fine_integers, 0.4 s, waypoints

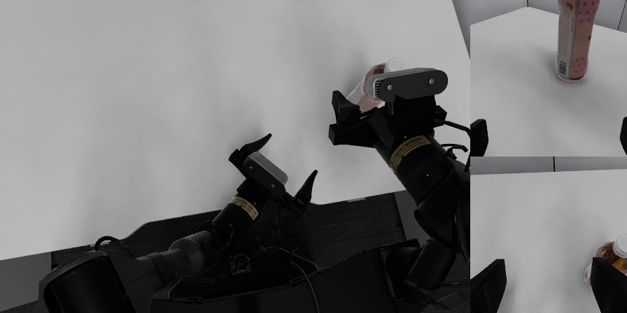R 265 -201 321, 77 6 -63, 3 -100 -6, 65. L 233 -117 109, 60 -71 -36, -76 -65 0, 99. Camera 103 5 865, 19 -3 -98, -17 -99 0
26481,-20084,32115,-27786,5,-13125,6477,23278,-11744,10904,20480,-9482,14081,9920

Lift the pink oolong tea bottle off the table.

31610,-17581,33234,-28401,1050,-14523,6420,27103,-22404,8113,19674,-9473,14634,9920
